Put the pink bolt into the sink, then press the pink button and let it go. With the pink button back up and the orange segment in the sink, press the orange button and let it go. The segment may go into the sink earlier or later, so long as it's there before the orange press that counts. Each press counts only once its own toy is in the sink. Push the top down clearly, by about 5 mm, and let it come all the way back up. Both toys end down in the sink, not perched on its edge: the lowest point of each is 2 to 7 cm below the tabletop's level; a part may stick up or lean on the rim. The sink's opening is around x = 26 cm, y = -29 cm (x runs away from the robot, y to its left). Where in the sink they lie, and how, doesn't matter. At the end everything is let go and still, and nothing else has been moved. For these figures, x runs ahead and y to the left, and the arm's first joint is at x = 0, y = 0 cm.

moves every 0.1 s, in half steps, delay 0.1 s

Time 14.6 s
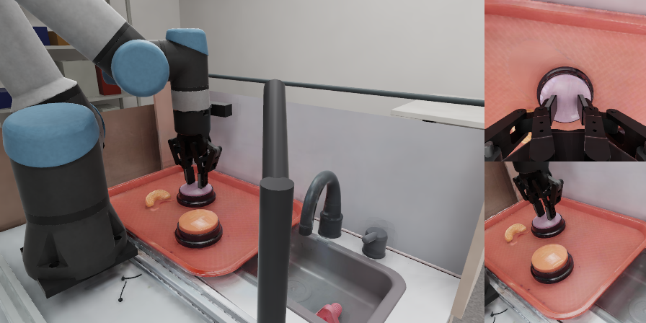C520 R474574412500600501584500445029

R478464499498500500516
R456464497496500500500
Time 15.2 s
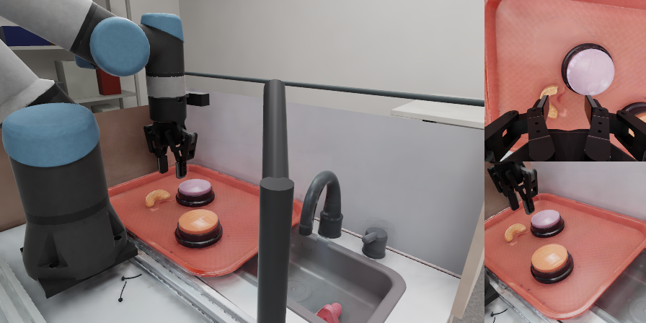C520 R456568411498600495583499444045

R458526497
R480530499
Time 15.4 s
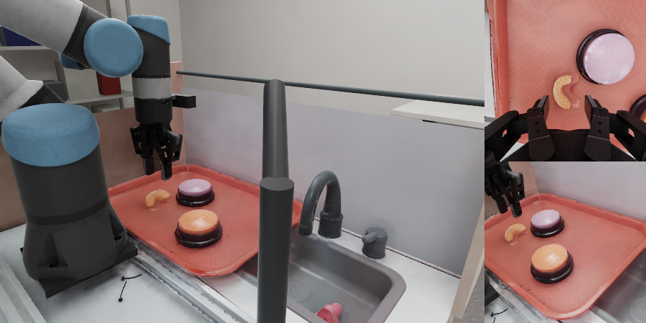C520 R451570411498600494583499444045

R498524500
R500510500
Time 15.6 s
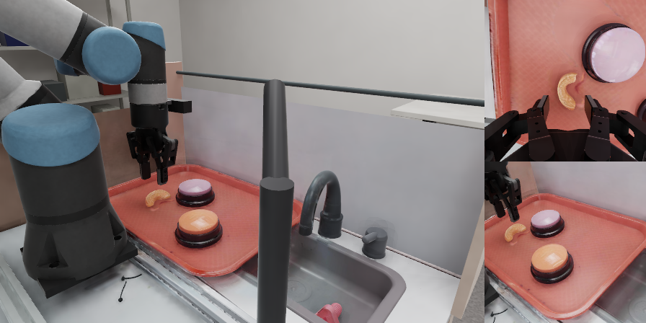C520 R451573411498600494583499444045

hold
hold
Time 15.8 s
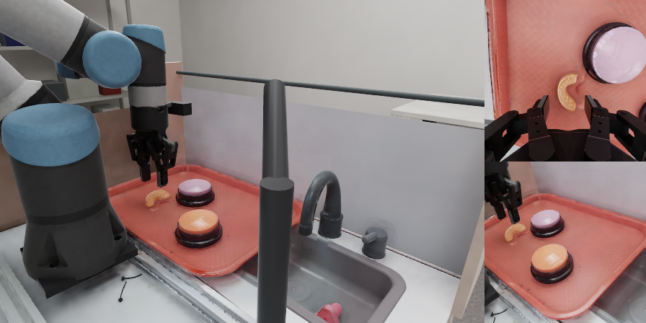C520 R451573411498600494583499444045

hold
R498514502
R498530502502502498500
R498542502
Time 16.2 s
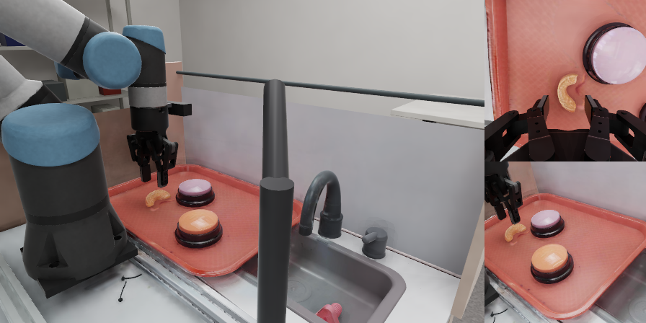C520 R451575411498600495582498443045

R500544500
R500538500
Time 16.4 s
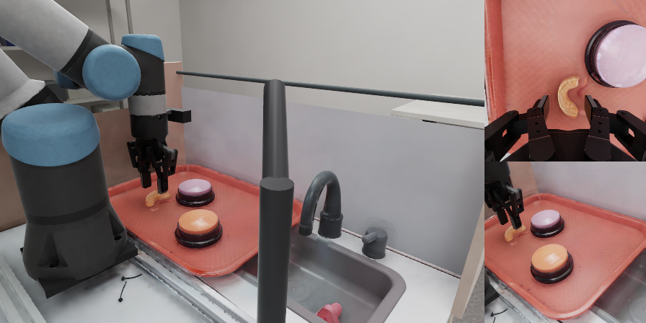C520 R451579411499600495582498443045

R498532500
R498516500
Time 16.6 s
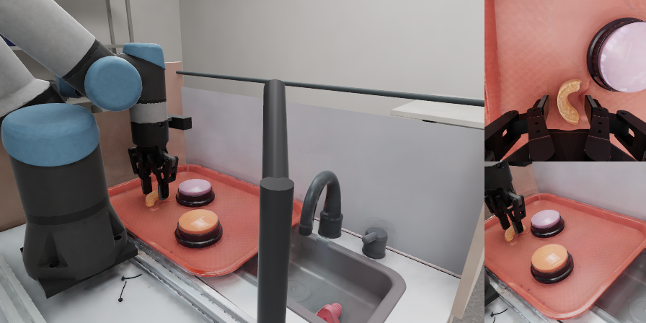C520 R451582411499600495582498443045

R498506500
hold
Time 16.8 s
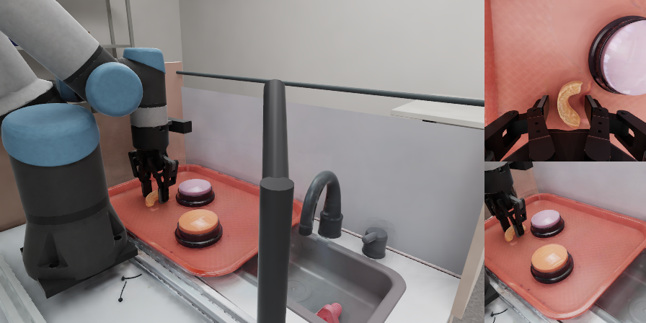C520 R451583411499600495582498443045

hold
hold
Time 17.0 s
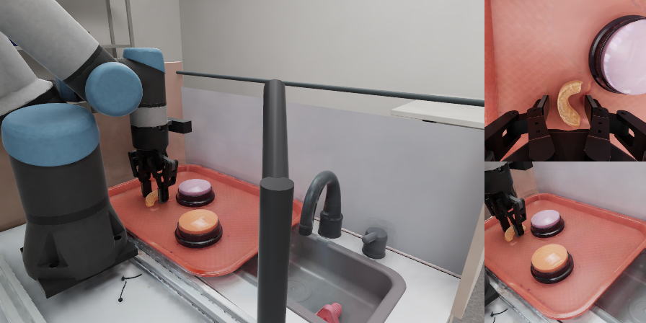C520 R451583411499600495582498443045

hold
R502500502500500500473
R502500502500500500473
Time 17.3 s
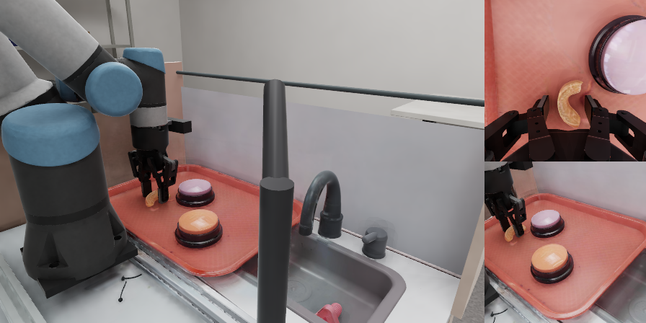C520 R451583411499600495582498443043

R502500502500500500475
R500496500500500500490
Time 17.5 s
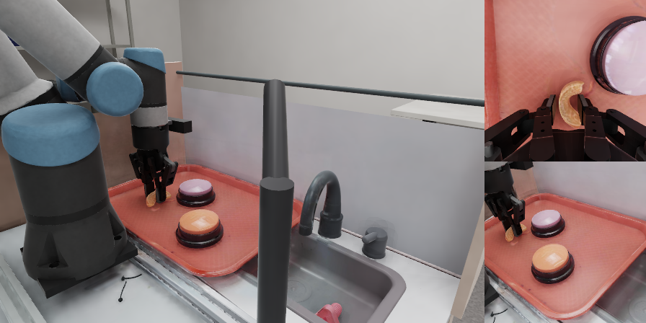C520 R450582411498600495582499443019

R500500500
R500500500
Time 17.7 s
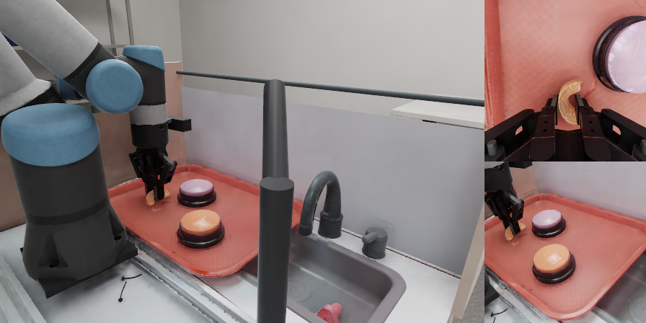C520 R451582411498600495582499443019

hold
hold
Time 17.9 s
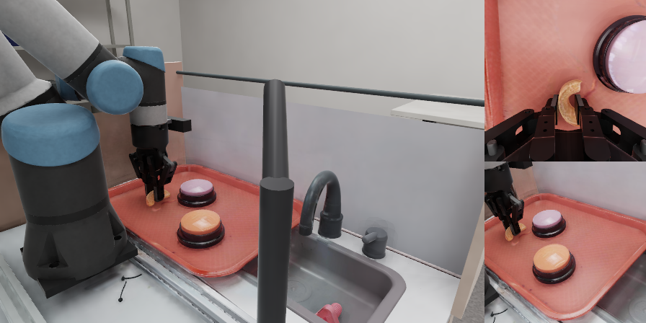C520 R450582411498600495582499443019

hold
R502486500500500500481
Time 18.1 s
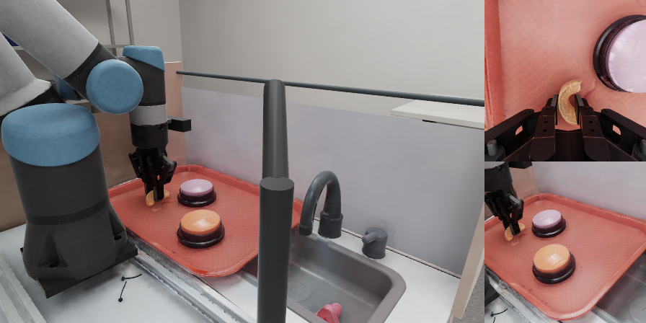C520 R450582411498600495582499443019

R502474500500500500481
R502464500500500500481
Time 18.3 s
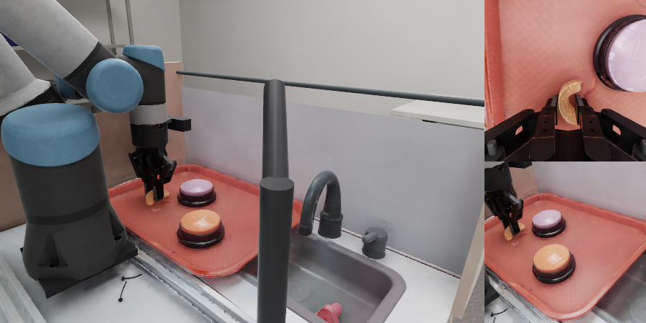C520 R450580411498600495582499443019

R500464500
R502476502
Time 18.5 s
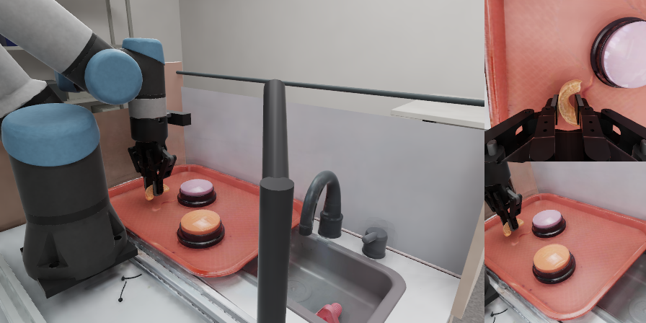C520 R450577411498600495582499443019

R502488502
hold
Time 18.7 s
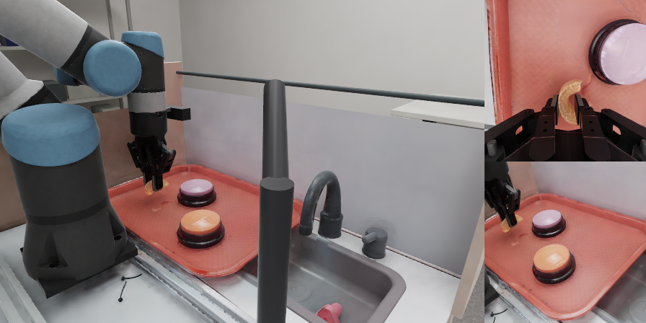C520 R450576411498600495582499443019

hold
hold
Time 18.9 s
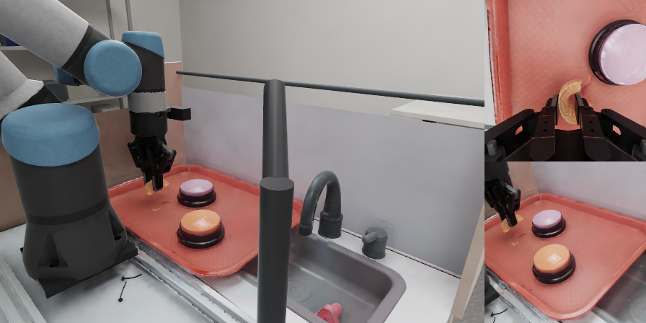C520 R450575411498600495582499443019

hold
R502488498
R504476496
R530468476504500498490
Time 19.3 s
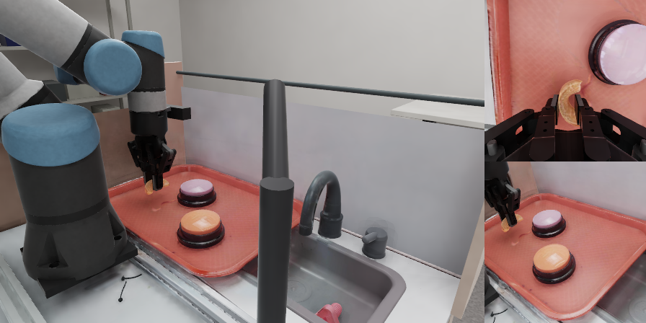C520 R451574411498600495582499443019

R551470457506500498490
R585474429510500497490
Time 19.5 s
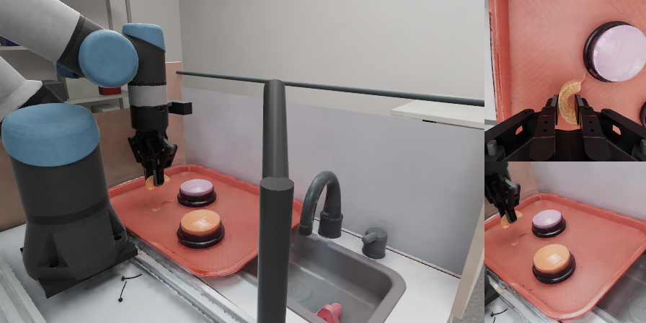C520 R455571408499600497582499443019

R598478416510498497490
R610482403514498495490
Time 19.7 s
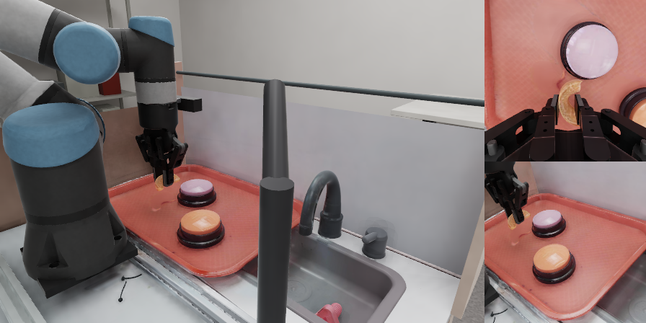C520 R463569401500600500582500443019

R607486401514498495490
R607492399516500495490
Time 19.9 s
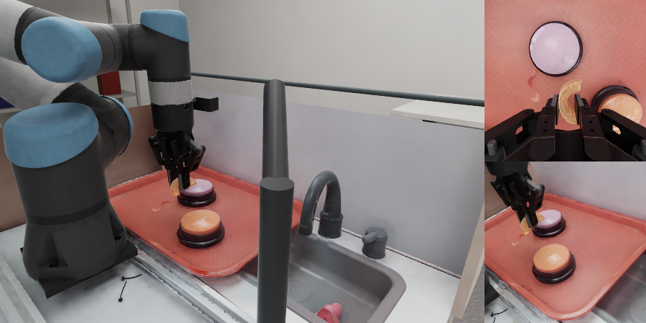C520 R473567392501600505583502444019

R605496399516500495490
R603504394518500493490
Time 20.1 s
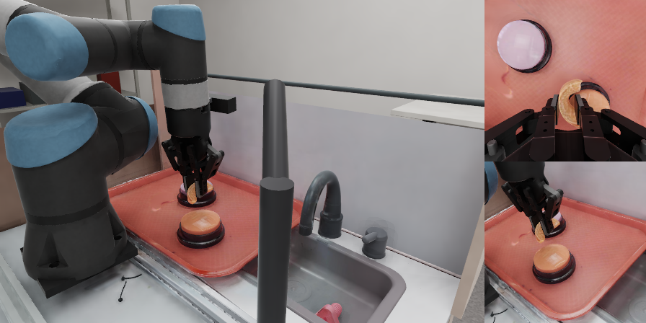C520 R483567383503600510583503444019

R601508394518500493490
R601518392521500491490
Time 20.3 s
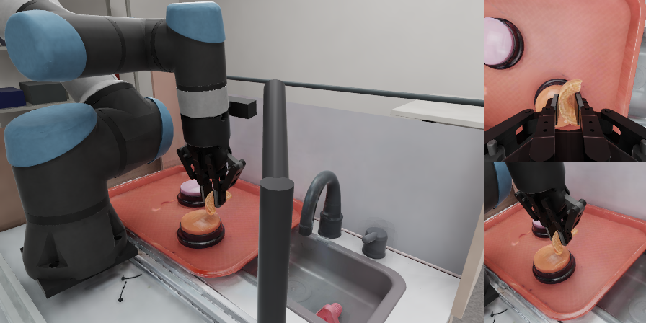C520 R492567373505599515583504444019

R601524394520500493490
R601532398521500491490
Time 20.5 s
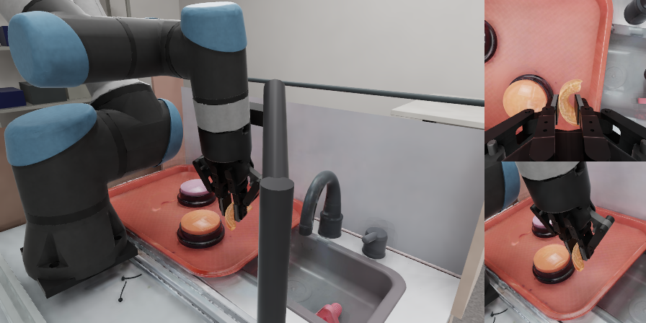C520 R501569364508597522583506445019

R602534404520498493490
R587538429518498493490
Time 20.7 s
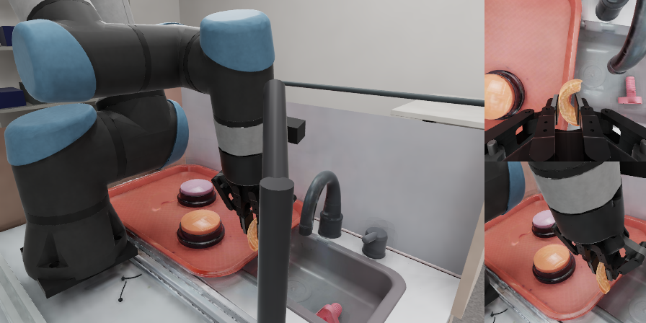C520 R510572355510596527583507445019

R571540448514498495490
R539538480506500496490
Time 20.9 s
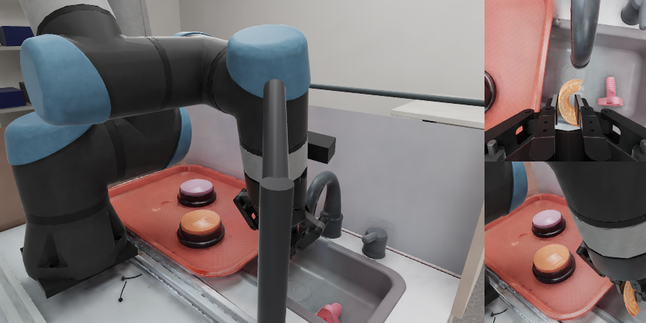C520 R517575350511594532584509446019

R522536495
R504522506
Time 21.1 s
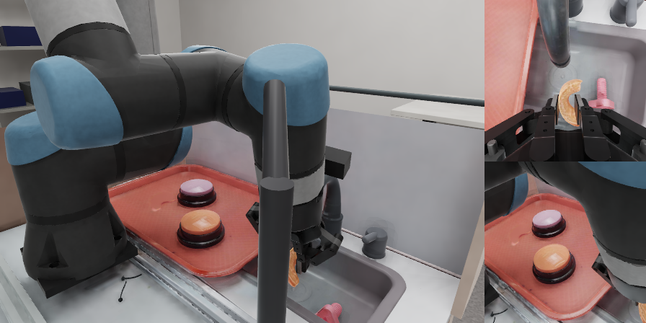C520 R519579349512594533584508446019

R502512504
hold
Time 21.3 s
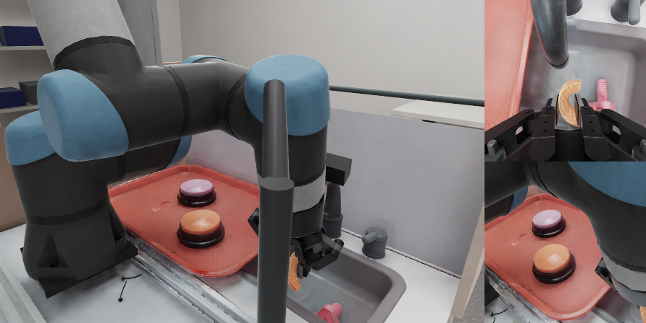C520 R520580349512594533584508446019

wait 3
R502512506
R503524510
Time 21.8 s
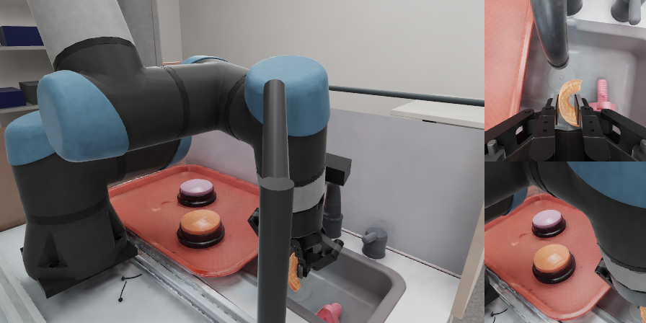C520 R520580349512594533584508446019

R505548518502502500490
R508564525
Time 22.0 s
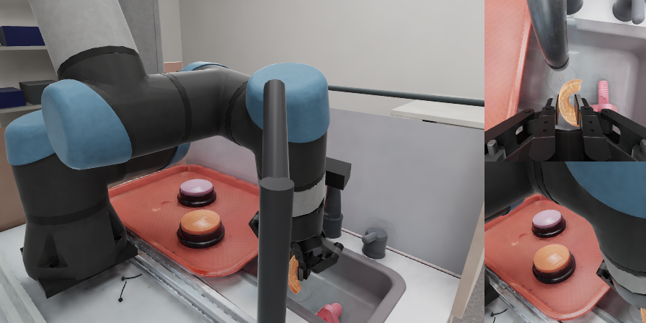C520 R520583350512594533584508446019

R506562524
R505548520
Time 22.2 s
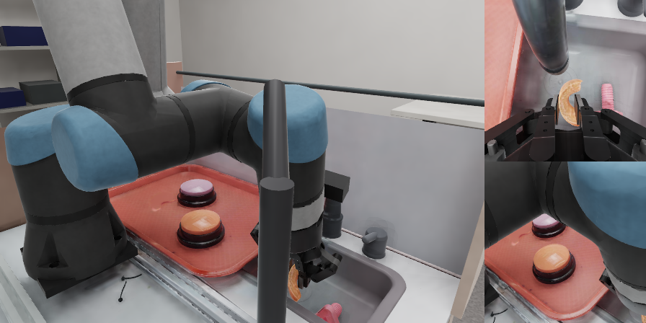C520 R521590353512593534583509446019

R501530512
R501524510
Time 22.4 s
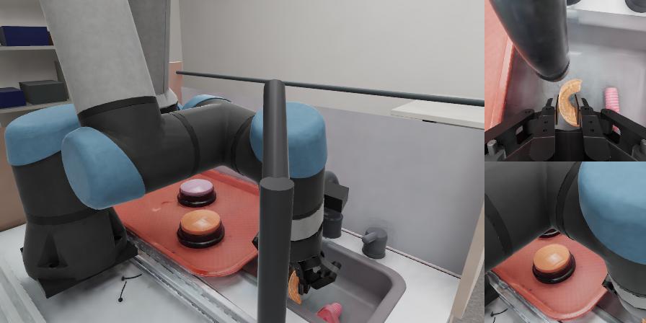C520 R521593354512593534583509445019

R502514506
R500506504
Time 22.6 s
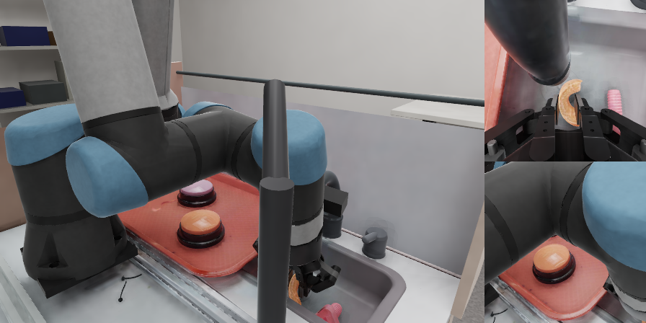C520 R522594354512593534583509445019

hold
hold
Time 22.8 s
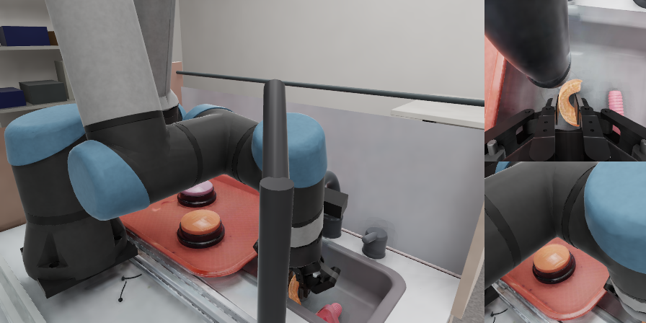C520 R522594355512593534583509446019

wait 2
R500500502500500500514
R500500502500500500512
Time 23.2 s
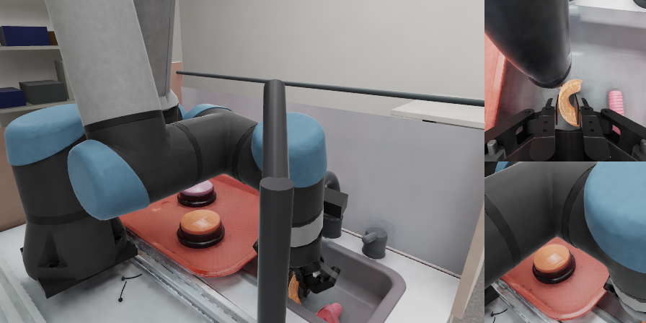C520 R522594355512593534583509446019

R500498500500500500512
hold
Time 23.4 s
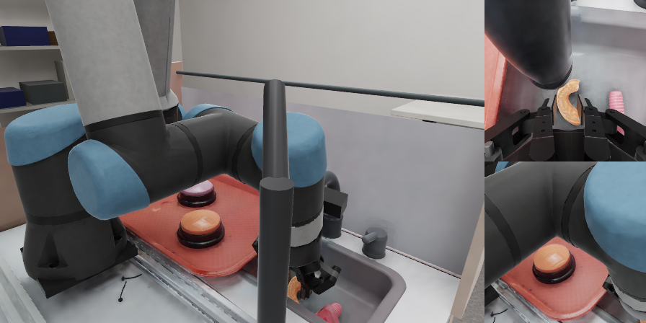C520 R522594355512593534583509446031

R498488496
R497478492
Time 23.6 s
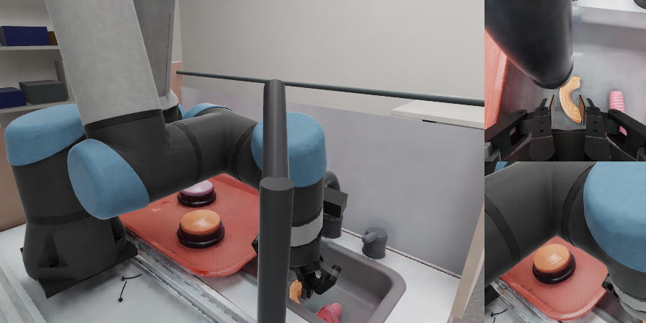C520 R521594355512593534583509446031

R491446483
R486424475498500502500
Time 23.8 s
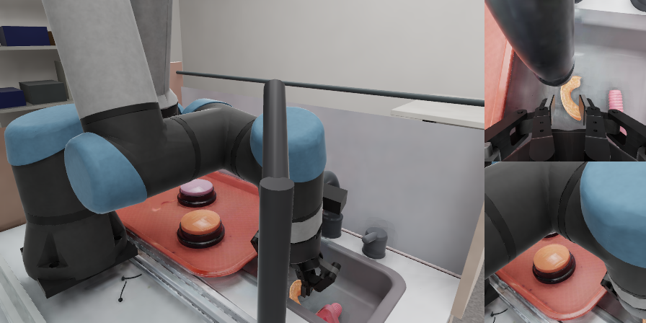C520 R521591354512593534583509446031

R465404490490500503500
R445406510484500505500
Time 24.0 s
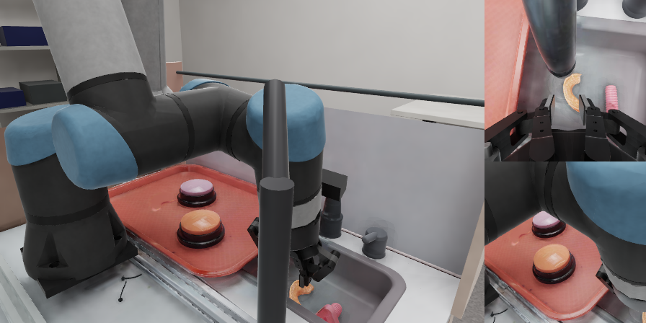C520 R518583352511594533583510445031

R419420543476500506500
R404438558473500508500
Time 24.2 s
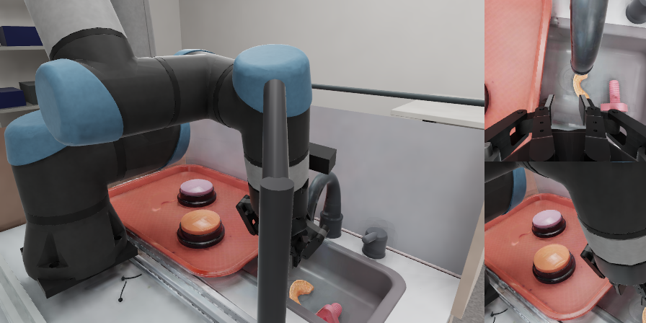C520 R512575355509596527583507445031

R391460573471500510500
R387470577473500510500
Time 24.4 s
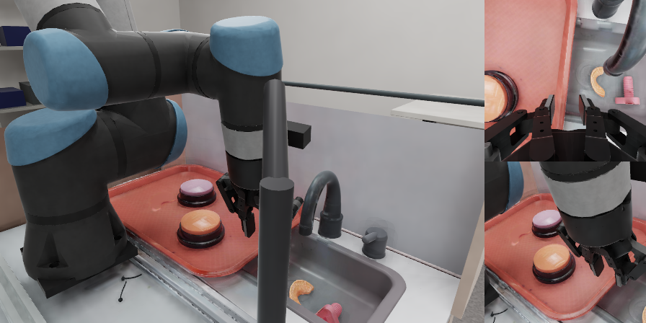C520 R502570362506598518583505444031

R391484575475500508500
R397488572475500508500
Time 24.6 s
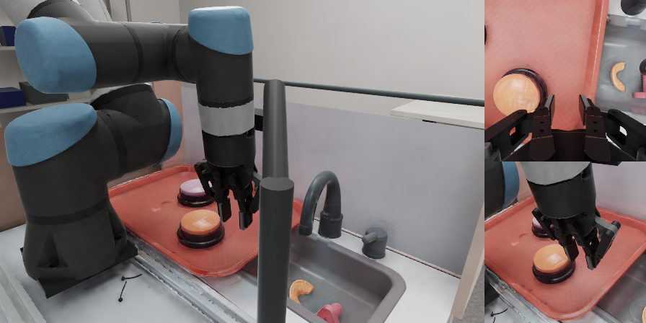C520 R492568369503599510583503444031

R422506553482500507500
R443516540488500505500
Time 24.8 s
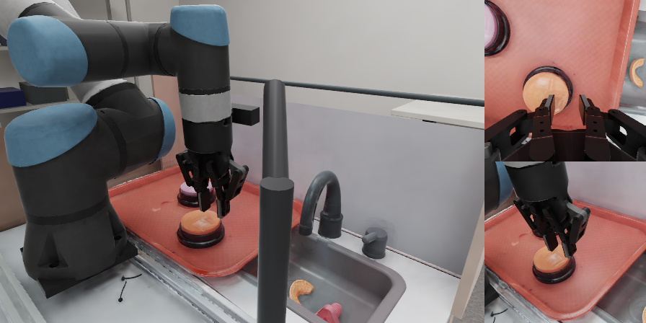C520 R484568375501600503583501444031

R473528518
R487528509
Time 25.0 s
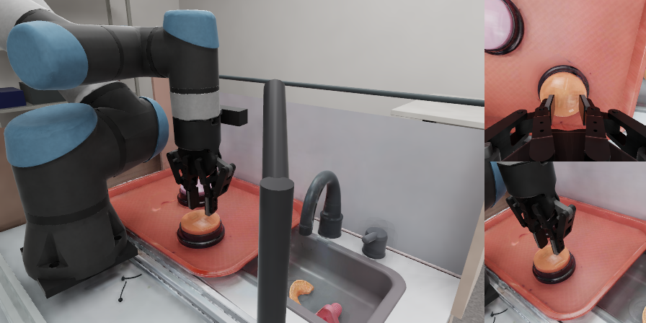C520 R481570377500600501583501444031

R498518500
R498508500
